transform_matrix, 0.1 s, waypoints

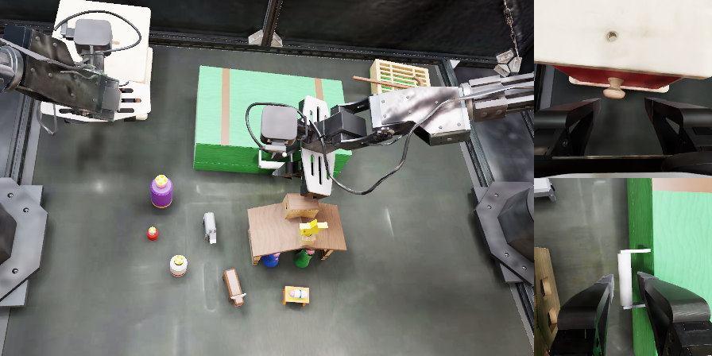R 101 15 76, 18 41 -89, 98 -6 18, 22. L 213 294 56, 54 3 -84, 6 -100 0, 49. Camera -260 191 700, 46 -21 -86, -10 -98 19
right matrix: -0.020 0.983 0.183 0.101 0.910 -0.058 0.411 0.015 0.414 0.175 -0.893 0.076; gripper: 0.022
left matrix: 0.843 0.057 0.535 0.213 0.050 -0.998 0.028 0.294 0.536 0.003 -0.844 0.056; gripper: 0.049

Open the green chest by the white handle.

right matrix: -0.026 0.983 0.184 0.101 0.907 -0.054 0.418 0.015 0.421 0.178 -0.890 0.076; gripper: 0.000
left matrix: 0.842 0.056 0.537 0.213 0.050 -0.998 0.025 0.295 0.537 0.005 -0.843 0.057; gripper: 0.011
